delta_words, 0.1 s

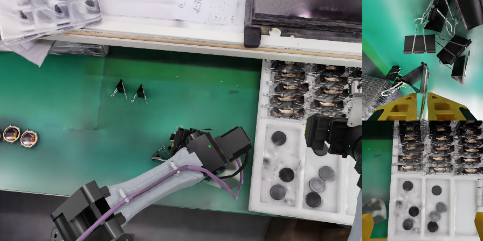R 307 733 191, 6 86 50, 100 -2 -9, 93. L -7 935 206, -31 84 44, -29 35 -89, 5. Camera 1046, 0 96 27, 100 0 0

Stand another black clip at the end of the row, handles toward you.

R right 0 L left 1 up 9 away 33 tipaway 10 ccw 15 tipright 14 close 5
